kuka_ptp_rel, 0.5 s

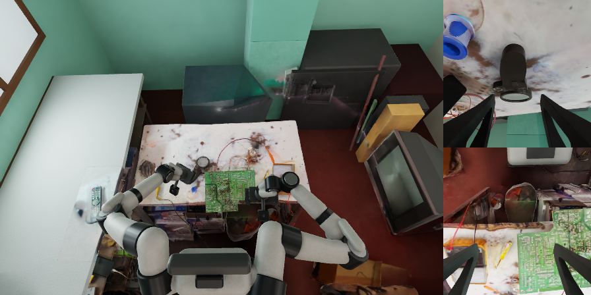R joints -3 73 -5 -141 -24 -50 -91, 313 -180 160, 2 1 -100, 2 100 1, 89. L joints -42 44 -59 -89 -120 -37 -4, 503 149 59, 44 -27 -86, 53 85 0, 53. Camera -83 -45 1239, 53 2 -85, 0 -100 -3

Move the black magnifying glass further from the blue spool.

L: PTP_REL {A1 -1.50, A2 -4.22, A3 -4.30, A4 7.37, A5 -0.47, A6 4.66, A7 1.51}
L: GRIP(59.6)
